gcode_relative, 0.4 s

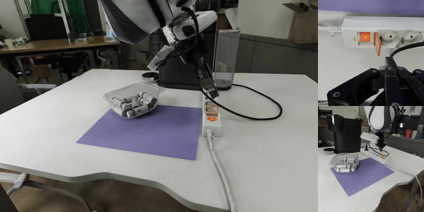R 561 -239 99, 7 -46 -88, 100 9 3, 0. Camera 74 -239 306, 84 28 -46, 30 -95 -5

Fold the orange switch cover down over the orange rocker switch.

G91 G1 X3.7 Y-0.5 Z-32.3 A-0.4 B0.0 C-0.3 S0.1
